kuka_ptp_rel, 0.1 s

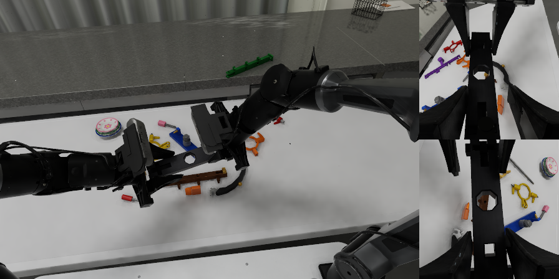R joints 27 81 -51 36 42 -105, 244 -55 144, 23 52 -82, 88 25 40, 34. L joints -37 71 -25 68 -31 -28, 213 28 142, 37 -81 -45, -91 -21 -37, 47. Camera -172 -31 582, 72 -4 -70, -9 -99 -4

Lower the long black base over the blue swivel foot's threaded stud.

R: PTP_REL {A1 -0.09, A2 -0.12, A3 0.06, A4 0.18, A5 -0.06, A6 -0.27}
R: GRIP(0.5)
L: PTP_REL {A1 0.21, A2 0.08, A3 0.10, A4 -0.12, A5 -0.27, A6 0.14}
L: GRIP(48.4)
